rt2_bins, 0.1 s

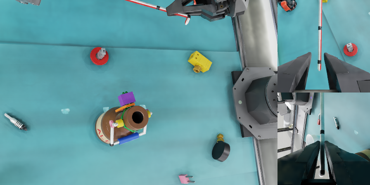R 119 -59 272, -8 82 -56, 20 -54 -82, 5. L 176 92 245, -10 -85 -52, -90 30 -31, 16. Camera -114 199 696, 19 -38 -90, -9 -92 37

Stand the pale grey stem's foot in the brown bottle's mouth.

0 138 125 111 117 111 123 255 134 143 113 139 135 145 177
